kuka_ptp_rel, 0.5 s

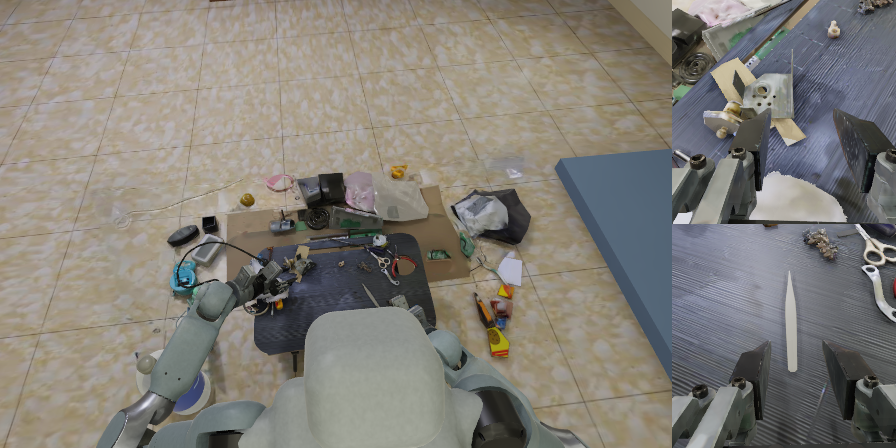R joints -84 48 11 131 38 -40 17, 386 -127 49, 70 32 -64, 42 -91 0, 36. L joints 54 -37 -10 -106 -28 32 35, 506 153 89, 50 -61 -61, -81 -59 -8, 41. Camera -86 37 1217, 56 -3 -83, -9 -100 -3

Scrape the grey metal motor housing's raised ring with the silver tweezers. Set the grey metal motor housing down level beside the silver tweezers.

R: PTP_REL {A1 7.94, A2 -0.91, A3 -7.08, A4 -5.06, A5 3.17, A6 1.74, A7 2.59}
R: GRIP(25.2)
L: PTP_REL {A1 -9.12, A2 -4.42, A3 8.57, A4 5.42, A5 1.05, A6 3.01, A7 -1.06}
L: GRIP(31.0)
